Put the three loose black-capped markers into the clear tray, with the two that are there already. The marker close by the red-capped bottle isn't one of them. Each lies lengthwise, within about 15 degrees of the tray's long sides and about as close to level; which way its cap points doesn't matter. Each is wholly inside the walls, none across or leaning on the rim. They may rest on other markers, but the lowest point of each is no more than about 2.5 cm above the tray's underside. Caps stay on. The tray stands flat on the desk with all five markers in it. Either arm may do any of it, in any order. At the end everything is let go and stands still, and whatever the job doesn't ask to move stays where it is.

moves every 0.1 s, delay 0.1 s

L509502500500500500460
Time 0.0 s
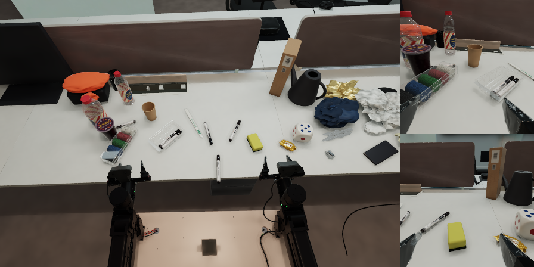C557 R574701350493501600600500507088 L423705350494508599600496507088

L518504499499500500460
L533509499494499499468
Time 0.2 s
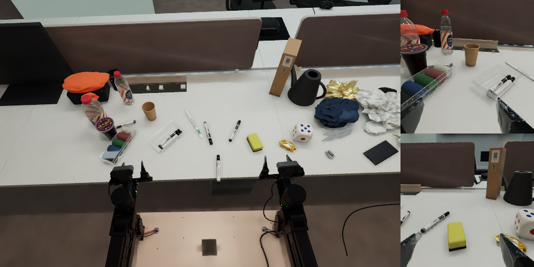C557 R574701350493501600600500507088 L427706350496509600600496504065

L544512498489498499487
L551511497483497499500
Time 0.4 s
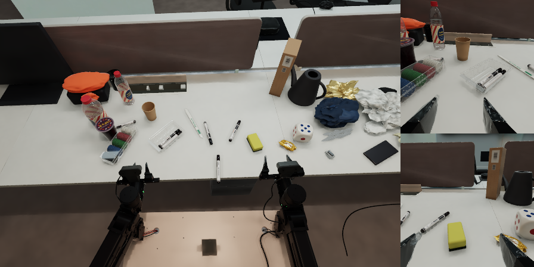C557 R574701350493501600600500507088 L439711349501519598600499500044

L552508498480496498500
L556512498476497498500
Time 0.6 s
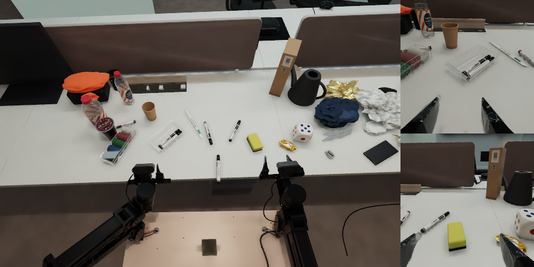C557 R574701350493501600600500507088 L447711349501529596600499500044

L557516496474498499500
L557518495473499500500
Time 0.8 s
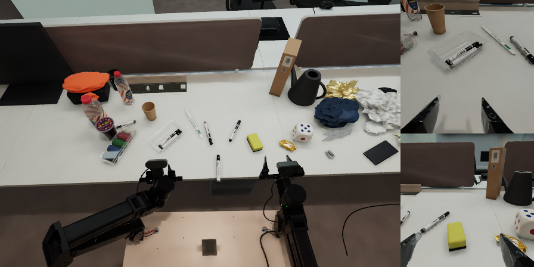C557 R574701350493501600600500507088 L462714349500548588600500500044

L559519494473500500500
L560519494472501500500
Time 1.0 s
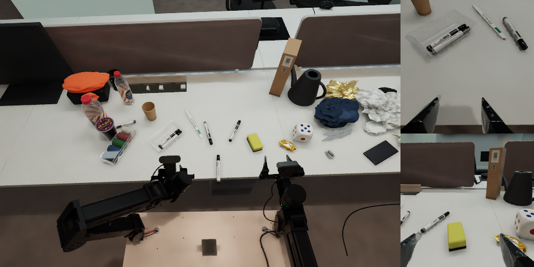C557 R574701350493501600600500507088 L474718349501563578600500499044

L560518493472502501500
L560516492472503502500
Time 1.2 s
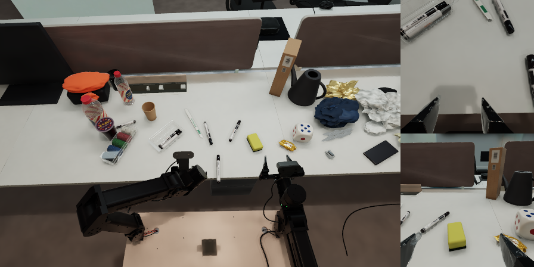C557 R574701350493501600600500507088 L484720349502573569600499498044

L560516491473503502500
L551513492480502502500
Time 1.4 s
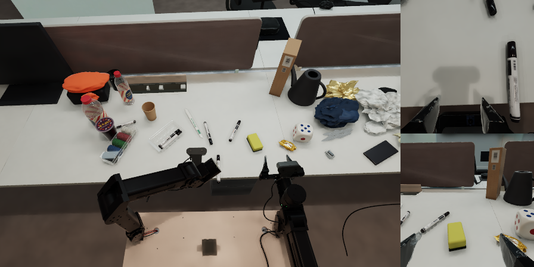C557 R574701350493501600600500507088 L497723348503584555600499496044

L543511492486501502500
L530506494493500502500
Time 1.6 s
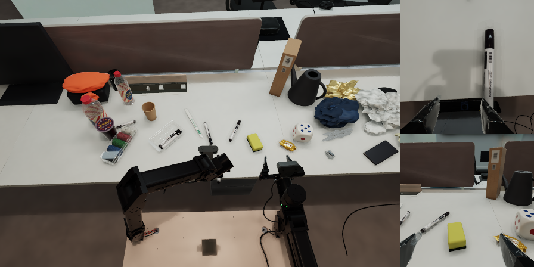C557 R574701350493501600600500507088 L510726347504591542600498495044

L519503496497500502500
L507501497
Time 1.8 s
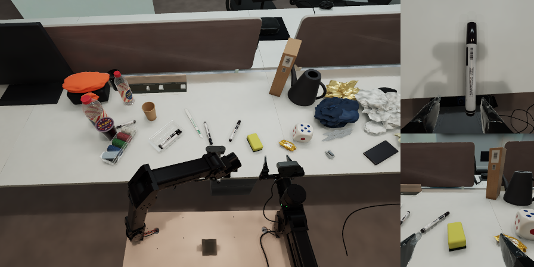C557 R574701350493501600600500507088 L515727347504592540600499494044

hold
L497499499
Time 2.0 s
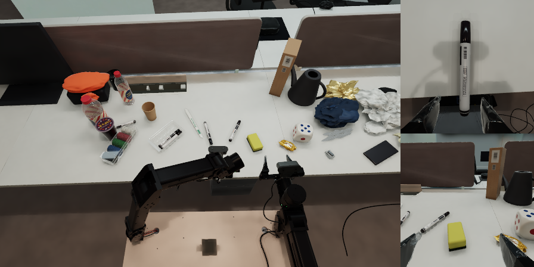C557 R574701350493501600600500507088 L515727346503592540600499495044

L497498499
L497499499
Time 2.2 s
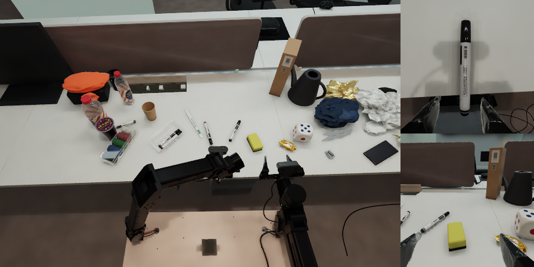C557 R574701350493501600600500507088 L515727346503592540600499495044

L498499499
hold
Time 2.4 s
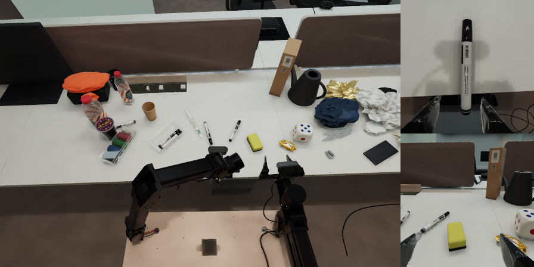C557 R574701350493501600600500507088 L515727346502592539600500495044

hold
hold
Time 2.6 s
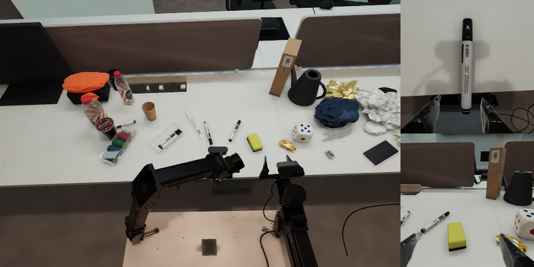C557 R574701350493501600600500507088 L515727346502592539600500495044

hold
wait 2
L501500505500500500487
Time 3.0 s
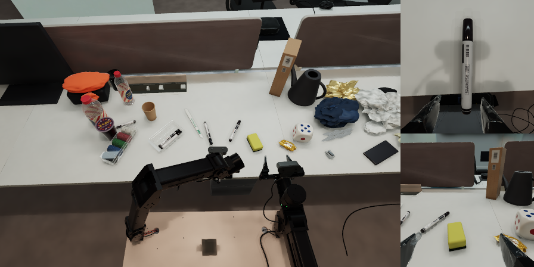C557 R574701350493501600600500507088 L515727346502592540600500495044

L502502509500500500487
L504508516500500500493
